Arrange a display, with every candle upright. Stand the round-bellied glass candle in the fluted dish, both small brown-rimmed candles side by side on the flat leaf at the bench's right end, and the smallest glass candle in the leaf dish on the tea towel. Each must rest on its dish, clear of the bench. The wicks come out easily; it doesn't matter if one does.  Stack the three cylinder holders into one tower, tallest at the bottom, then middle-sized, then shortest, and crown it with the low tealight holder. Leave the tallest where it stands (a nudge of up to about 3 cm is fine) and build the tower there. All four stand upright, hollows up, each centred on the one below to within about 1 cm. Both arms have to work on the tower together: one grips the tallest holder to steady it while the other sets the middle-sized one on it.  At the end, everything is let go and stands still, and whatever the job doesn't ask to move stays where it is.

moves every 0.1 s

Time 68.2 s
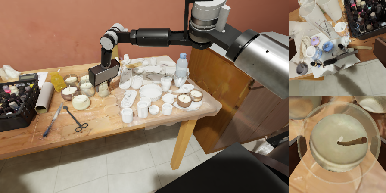C540 R443615403470592527567500574063e547532365 L348527291465564568591540510075e321543239 E473540

R500500500500500500460
R500500500500500500460
R510491505
R519483509
R534480518
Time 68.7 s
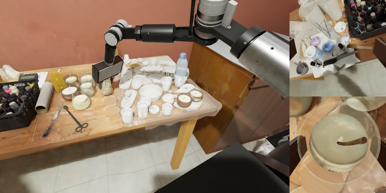C540 R450611406470592527567500574063e553529367 L348527291465564568591540510075e321543239 E473540

R547481524
R554484528
R556486528
R557489529
R556491529
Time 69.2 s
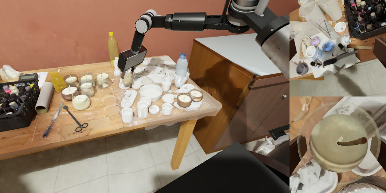C540 R479603420470592527567500574063e580522375 L348527291465564568591540510075e321543239 E473540

R557493529
R557496528501501500490
R557499529
R557501529
R555505527
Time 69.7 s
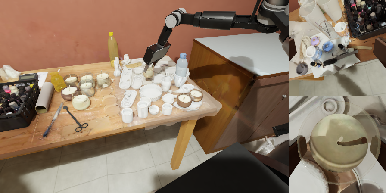C540 R510603436471591528568499574063e605523377 L348527291465564568591540510075e321543239 E473540

R551509525
R538511519
R526510512
R513505506
R503502501
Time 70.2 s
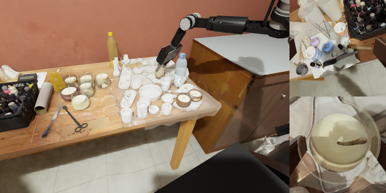C540 R525607443471591528568500573063e617527377 L348527291465564568591540510075e321543239 E473540

hold
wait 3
R499506501
R499513502
R500513501
R500511500
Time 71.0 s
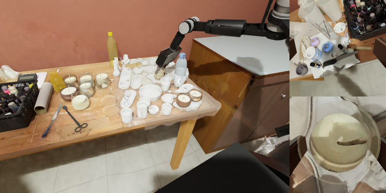C540 R525612444470591528568500574063e616529378 L348527291465564568591540510075e321543239 E473540

R500505499
hold
hold
hold
hold
R500500500500500501514
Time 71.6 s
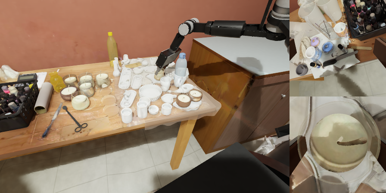C540 R525612444470591528568500574065e616529378 L348527291465564568591540510075e321543239 E473540

R500500500500500501512
R501486500500500500507
R500473500
R497461499
R495454498
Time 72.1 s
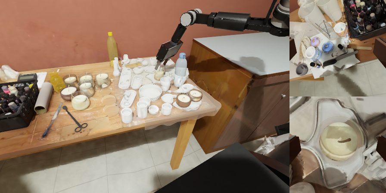C540 R525600443470591527568500573076e616525376 L348527291465564568591540510075e321543239 E473540

R480461489501498501500
R466470480
R456481474500497500500
R449489470501495501500
R447495468501495501500
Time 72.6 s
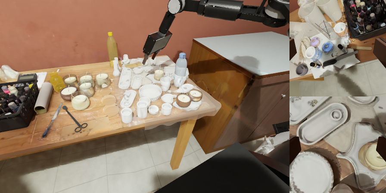C540 R503588430467591527564500577076e603517374 L348527291465564568591540510075e321543239 E473540

R447499467501495501500
R448502468501495501500
R447503467500495501500
R447504467500496501500
R447506467501496501500
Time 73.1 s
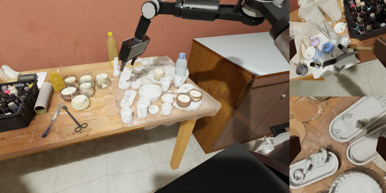C540 R474589413463589525557501582076e583516372 L348527291465564568591540510075e321543239 E473540

R448507468501495501500
R447507467501495500500
R448507468500496500500
R447508466500495501500
R448508467501495501500
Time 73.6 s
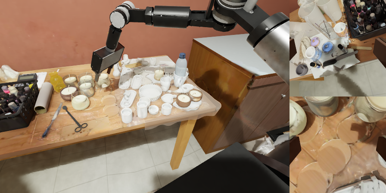C540 R446593395460589523550500587076e559519366 L348527291465564568591540510075e321543239 E473540

R447507467501496501500
R449506468500497501500
R453506470500497500500
R464504476
R475502483
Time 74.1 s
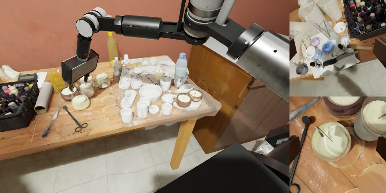C540 R422595381458588522546500589076e538525356 L348527291465564568591540510075e321543239 E473540

R487500492
R497500498
hold
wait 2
R498514500
R496528501
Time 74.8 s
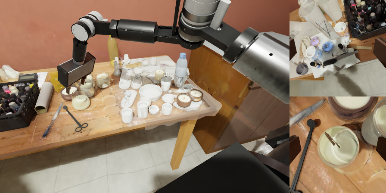C540 R420599380458588522546500589076e535528354 L348527291465564568591540510075e321543239 E473540

R498528500
R500524499
R501520500
R501517500
R500510500
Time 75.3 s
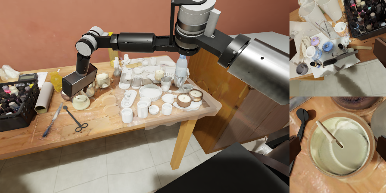C540 R419610380458588521545500589076e534533356 L348527291465564568591540510075e321543239 E473540

R500502500
hold
hold
R500500500500501500460
R500500500500501500460
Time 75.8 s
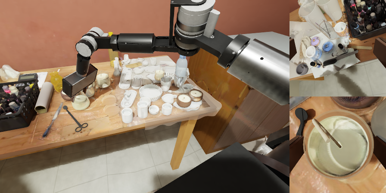C540 R419611380458588522546500589066e534534356 L348527291465564568591540510075e321543239 E473540

R500500500500500500460
R500500500500500500460
R500500500500500500460
R500486500
R500473500
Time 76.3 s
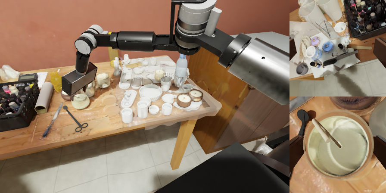C540 R420607380458588522546500589066e534531355 L348527291465564568591540510075e321543239 E473540

R499455500
R499443500
R504441501
R508442502
R524453507
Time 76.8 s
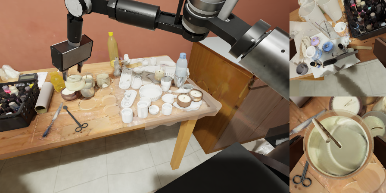C541 R423579380458588521546500589066e538520351 L348527291464564568591540510075e321543239 E473540

R539467510
R552484516
R558497516e561486530
R560506517e562492528
R560512517
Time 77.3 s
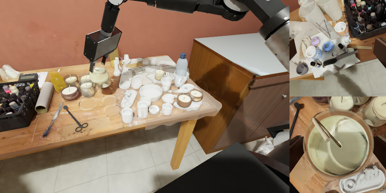C541 R452575388458588522546500589066e567511364 L348527291465564568591540510075e321543239 E473540

R560518515
R559520515
R557522515
R557524515
R556525514500501499490
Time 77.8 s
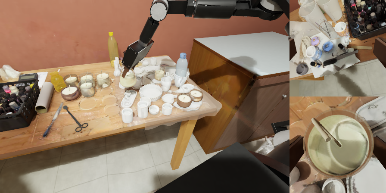C540 R483587396458588522546500589066e598512371 L348527291465564568591540510075e321543239 E473540

R555526514
R552526513
R550525513
R538519510
R526514506
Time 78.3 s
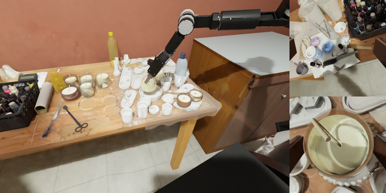C540 R508599402459588522546499589066e620518372 L348527291465564568591540510075e321543239 E473540

R513507503
R503501501
hold
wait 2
R499508504
R499516507499500501490
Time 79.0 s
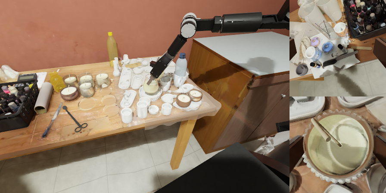C540 R510603404458588522546500589066e622520373 L348527291465564568591540510075e321543239 E473540

R500516504
R500513502
R500510500
R500509499
R500505500
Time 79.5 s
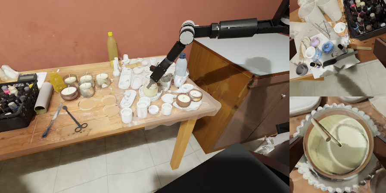C540 R509609405458588521546501589066e622523374 L348527291465564568591540510075e321543239 E473540

hold
hold
hold
R500500500500500500514 L511504508
R500500500500500500509 L522508516500501499500
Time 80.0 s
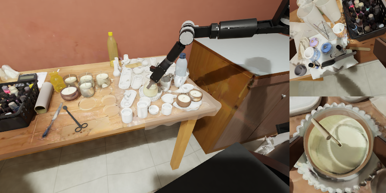C540 R509609405458588521546501589072e622523374 L352528293465564568591539510075e323543242 E473540

R500488500500500500506 L535514525500504497500
R500476500 L544518531500506496500
R499462499 L547521532500507495500
R498453498500499500500 L548523532500508493500
R492458490501494500500 L547524533500509493500
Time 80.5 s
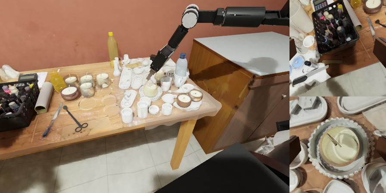C540 R509592403458589520544501590076e622518372 L376539310481566572596529498075e333550255 E473540

R487466481501491499500 L547525533500509493500
R480480468500488498500 L547528532499509493500e523530525
R473493459500485498500 L546528531499509493500e523532523
R471505455499484498500 L546529531500509493500
R471513454499484498500 L545530531500508493500
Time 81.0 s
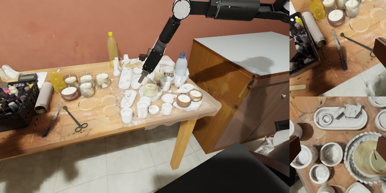C540 R496586383457590509520500598076e612515372 L402553328503567574597516482075e344565266 E473540

R472520455500484498500 L544531530500508493500
R473524455500484498500 L544531530500509493500
R476526459500487498500 L544533530499509493500
R478527463500490498500 L545534530499509493500
R485521474499495499500 L542533528500507494500
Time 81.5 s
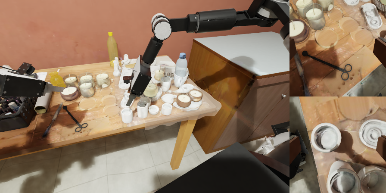C540 R483599362459591499496500600076e596517374 L426570345524565572594503466075e355582271 E473540

R490516482 L540533526500505496500
R495509492 L530525520499503498500
R499503498 L522518515
Re499496498 L510508507
Re499495498 L502502501
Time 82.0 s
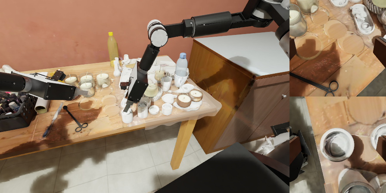C540 R481603358459591498496500600076e593518374 L439580354529565571593500462075e362589274 E473540

hold
hold
hold
R501513499501500500489
R502527498501500500489
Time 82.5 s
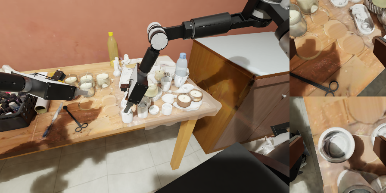C540 R481606358459591499496499600068e592518375 L438580354529565571593500462075e362589273 E473540

R502527498500500499495
R501522499
R500519499
R501517500
R501510500
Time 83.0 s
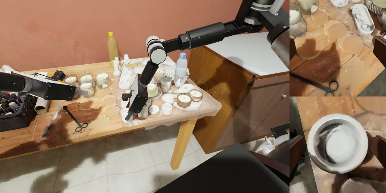C540 R481617358460591499496499600066e590522376 L438580354529565571593500462075e362589273 E473540

R500502499
hold
hold
hold
R500500500500500500460
R500500500500500500460
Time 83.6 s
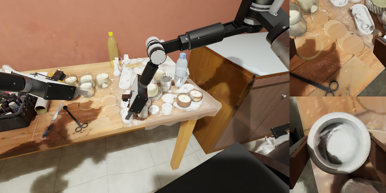C540 R481617358460592499496499600051e590522376 L438580354529565571593500462075e362589273 E473540

R500500500500500500460
R500500500500500500460
R500500500500500500460
R500486500
R500472500
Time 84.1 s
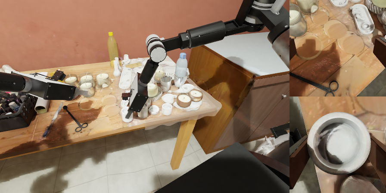C540 R482614358460592499496500600051e590521376 L438580354529565571593500462075e363591273 E473540

R499456501 L511508499501501499500
R500444501 L522515499503502498500
R499442501 L534521497506505496500
R498445500 L543525494509508495500
R507457504 L545527492510508494500
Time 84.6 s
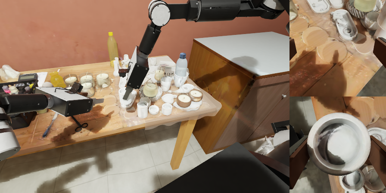C540 R482586358460592499496500600051e596511371 L455589353539553575589499454075e368604270 E473540

R515468508 L545527491510508493500
R526485513 L546527491510509494500e513540481
R535499516 L546527493509509494500e514537480
R530519514 L543527496508507495500
R523536511 L542528499508506496500
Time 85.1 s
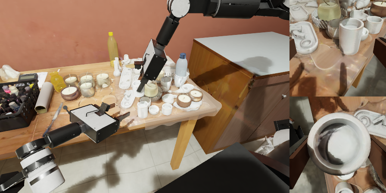C540 R496586365460591499496499600051e609512371 L481602350556533576580500440075e376625260 E473540

R514535506 L532524504504503498500
R505529502499500500490 L521519508
R501515500 L510508505e504498503
R501503500 L502501500e497496503
L500500500
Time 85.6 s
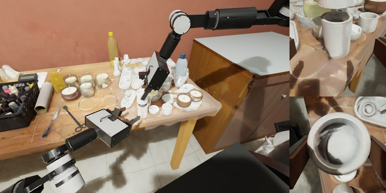C540 R499595366460591498496500600051e612517373 L488609352558531576579500439075e382629259 E473540

hold
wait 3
L506504507
L513508514
L517510518
L518512521e512490511
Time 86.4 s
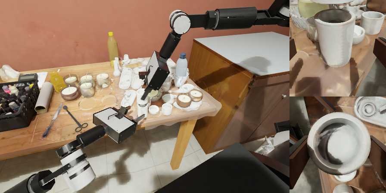C540 R499595366460591498496500600051e612517373 L494613358558530576579500439075e387628261 E473540

L516510519e508488511
L513507517499500500500
L511506514
L510505511
L505502506
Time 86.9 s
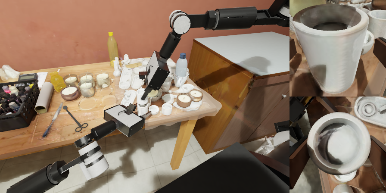C540 R499595366460591498496500600051e612517373 L500616366558531575579499439075e392624265 E473540

Le497495503
Le495495503
hold
hold
L500500500500500500460
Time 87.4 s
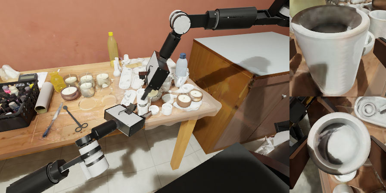C540 R499595366460591498496500600051e612517373 L501616366558531575579499439064e391623265 E473540

L500500500500500500460
L500500500500500500460
L500499500500500500460
L500499500500500500460
L500500500500500500460
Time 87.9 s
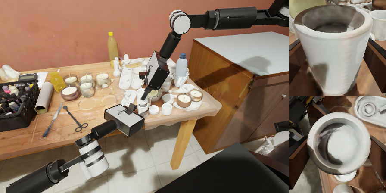C540 R499595366460591498496500600051e612517373 L501616366558531575579499439050e391623266 E473540

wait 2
R501506499
R502512498
R501512499
R500510500 Le494493504
R501506500 Le494493504
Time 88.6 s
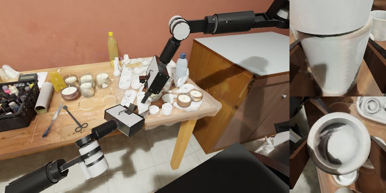C540 R499600366459591498496500600051e612519374 L501616366558531575579499439050e390622266 E473540

hold
hold
hold
R500500500500500500515
R500500500500500500515
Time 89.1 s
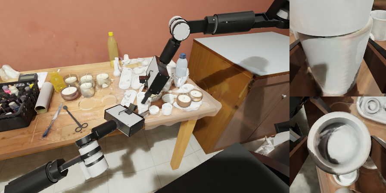C540 R499600366459591498496500600061e613518374 L501616366558531575579499439050e390621266 E473540

R501489500500500500509
R501477500
R509473502
R518472503
R531483506
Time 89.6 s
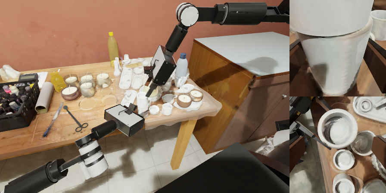C540 R506589367460591498496500600066e620516371 L501616366558531575579499439050e390621267 E473540

R543493508
R546510508
R546523508
R534532506
R522538504
